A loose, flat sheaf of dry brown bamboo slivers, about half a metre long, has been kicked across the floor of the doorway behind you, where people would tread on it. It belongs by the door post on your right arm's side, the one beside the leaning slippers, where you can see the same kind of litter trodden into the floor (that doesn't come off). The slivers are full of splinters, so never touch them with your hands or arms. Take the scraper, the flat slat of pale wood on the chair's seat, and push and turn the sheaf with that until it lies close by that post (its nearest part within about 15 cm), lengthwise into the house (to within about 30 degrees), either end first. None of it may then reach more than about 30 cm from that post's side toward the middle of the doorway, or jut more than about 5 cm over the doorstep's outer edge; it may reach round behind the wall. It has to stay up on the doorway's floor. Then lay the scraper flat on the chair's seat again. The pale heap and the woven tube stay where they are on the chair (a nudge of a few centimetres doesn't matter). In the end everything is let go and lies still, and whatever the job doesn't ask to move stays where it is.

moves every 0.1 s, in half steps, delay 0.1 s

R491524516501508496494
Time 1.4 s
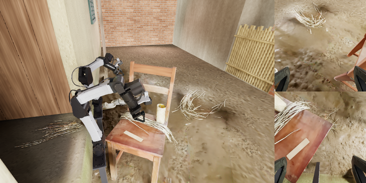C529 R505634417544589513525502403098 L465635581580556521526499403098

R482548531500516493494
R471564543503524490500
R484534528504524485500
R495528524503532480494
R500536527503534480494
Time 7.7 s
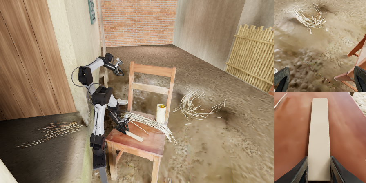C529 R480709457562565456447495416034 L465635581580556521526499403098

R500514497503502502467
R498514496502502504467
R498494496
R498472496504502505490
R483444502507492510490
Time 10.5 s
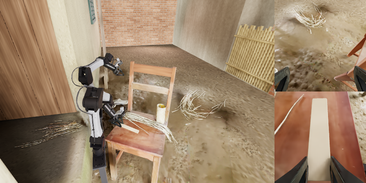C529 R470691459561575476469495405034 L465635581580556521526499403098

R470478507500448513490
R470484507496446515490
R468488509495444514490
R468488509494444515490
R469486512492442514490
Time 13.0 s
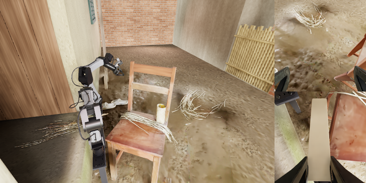C529 R427669461517594530598485490034 L465635581580556521526499403098

R430492520502464501490
R430496527503466500490
R423500533506464499490
R429500535504468501490
R425504544507466500490
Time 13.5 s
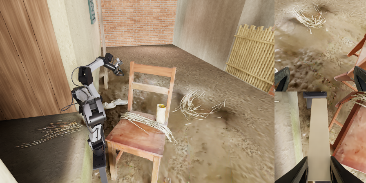C529 R413669461512595529597482518034 L465635581580556521526499403098

R419504552510464500490
R425502551510466503490
R420508557513464502490
R416510562513462502490
R419508559513464502490
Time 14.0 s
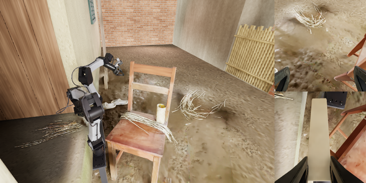C529 R402672465509595531590479539034 L465635581580556521526499403098

R414514565513464502490
R413516570515462504490
R417514568515464504490
R412518571515462504490
R409518575515460504490
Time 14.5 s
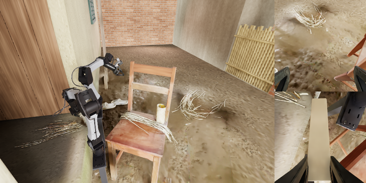C529 R390677472506594533578475557034 L465635581580556521526499403098

R411518573515462504490
R409524575514460505490
R409526575515460506490
R408526576515460506490
R405528577515458506490
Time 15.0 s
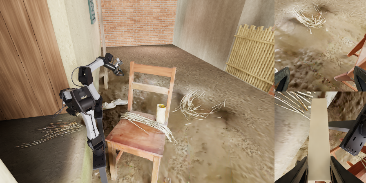C529 R379683482501593537562470572034 L465635581580556521526499403098

R404530578514458508490
R404530578514458508490
R404532578516458509490
R404532578516458509490
R407530578516458509490
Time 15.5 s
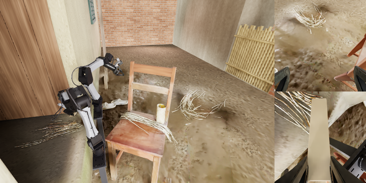C529 R366690492495592539543466584033 L465635581580556521526499403098

R406532579516458509490
R409532579514458511490
R414532575514460511490
R431522559512470511490
R442518554512474511490
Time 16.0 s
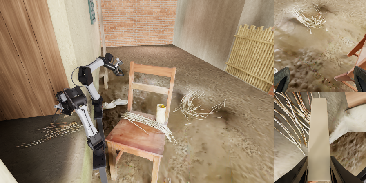C529 R353697502486590541521462590033 L465635581580556521526499403098

R446514552510478510490
R448516553510480510490
R451520549510482510490
R460520540507484510490
R464516538507488510490
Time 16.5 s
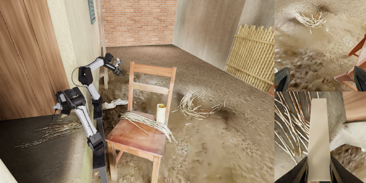C529 R347700507481589542510460591033 L465635581580556521526499403098

R466512539507488510490
R466512539507490510490
R467514538506490512490
R468516536506492512490
R473514532504494511490
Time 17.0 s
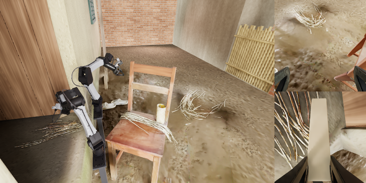C529 R344701509478588542505458591033 L465635581580556521526499403098

R476510529504496511490
R480508527504496511490
R481508526504498511490
R481508526504498511490
R481508526504498511490
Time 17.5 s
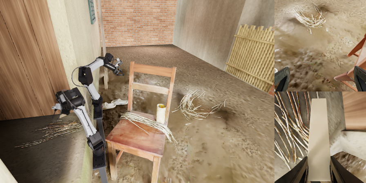C529 R343702510477588541504458591033 L465635581580556521526499403098

R483508522506498509490
R488504516504498508490
R490498507504498505490
R493496502
hold
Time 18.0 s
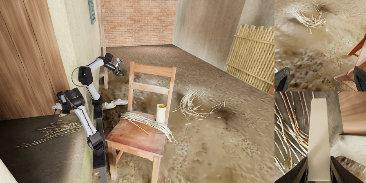C529 R341703513473586543505457590033 L465635581580556521526499403098

hold
hold
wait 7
R498506529505490494490
R494512558511478488490
R493512562513476490490
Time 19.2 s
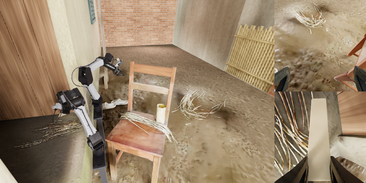C529 R340703515472586544502455589033 L465635581580556521526499403098

R497518570514472488490
R493518572517466488490
R485512564517468490490
R486524562519466492490
R486534562522462491490
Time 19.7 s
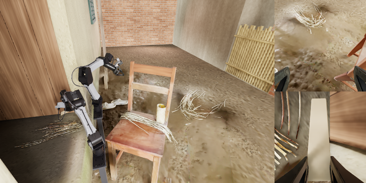C529 R339706529471583547485447583033 L465635581580556521526499403098

R484528555519468494490
R488542546520470497490
R488552533520472497490
R483552522519474502490
R488560509514480501490
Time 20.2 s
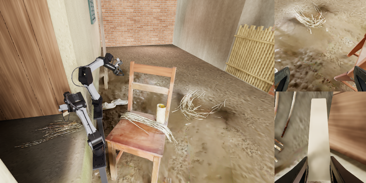C529 R337715537466580550468440573033 L465635581580556521526499403098

R497550488509486502490
R500532477506492502490
R497512468505494504490
R498508456
R500506440
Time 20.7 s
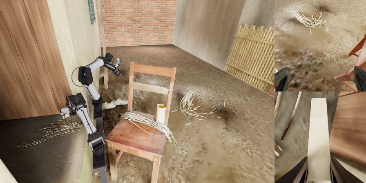C529 R338721536461576553465435568033 L465635581580556521526499403098

R501504426494496495490
R501500411488494493490
R502500404483492492490
R504502394482492491490
R505504389479492492490
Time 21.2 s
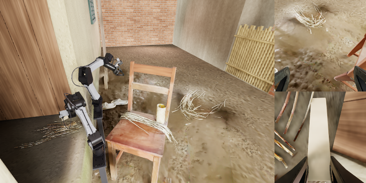C529 R339721527462576553466435568033 L465635581580556521526499403098

R506504382476492492490
R505506376473490492490
R507506373473490492490
R507508370470490493490
R506508398475490494490
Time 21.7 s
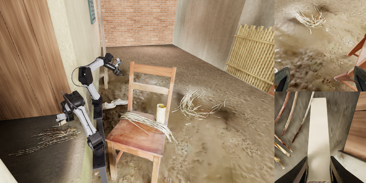C529 R341721510463581546463441572033 L465635581580556521526499403098

R506508405475492496490
R509510407475492496490
R510510403474492495490
R505506416476492495490
R505508424478492496490
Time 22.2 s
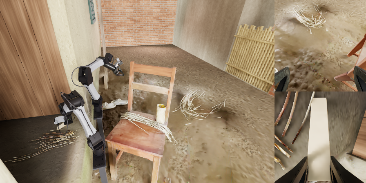C529 R341721500463584541461446575033 L465635581580556521526499403098

R508508426478492496490
R508508426478492496490
R507506428479490494490
R505506429481490496490
R507508430481490496490
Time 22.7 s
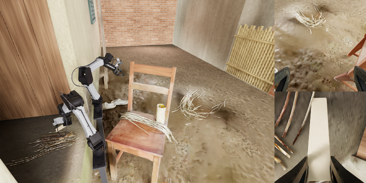C529 R341721495463585538461449577034 L465635581580556521526499403098

R507508430481490496490
R506506432481490496490
R507506438481490496490
R505506444482490494490
R505506449484492495490
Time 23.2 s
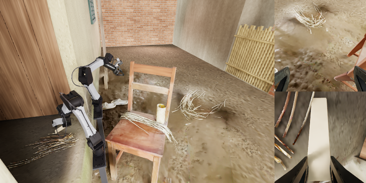C529 R342721492463586536460451577033 L465635581580556521526499403098

R505506449484492495490
R505506449484492495490
R505506449484490495490
R506506455485492496490
R507506470490494497490
R506506485495496496490
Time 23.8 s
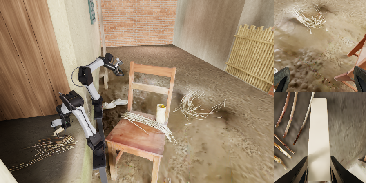C529 R342721486463588530458455579033 L465635581580556521526499403098

R506504495
R506504499
R506504499
R506504499
R506504499
R506504499
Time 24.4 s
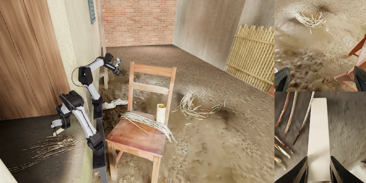C529 R342721485462588528457456579033 L465635581580556521526499403098

R504504501
R504504501
R504504501
R504504501
R504504501
R518506503
R530506507
R538508499498502496490
R540508490495502496490
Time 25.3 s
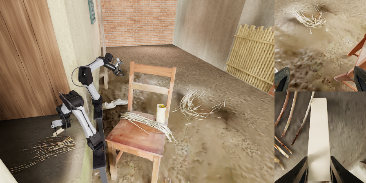C529 R343721485462588528456456578033 L465635581580556521526499403098

R532510471492502494490
R526512455488500493490
R521512438483498492490
R517514418480494490490
R512514404477492490490
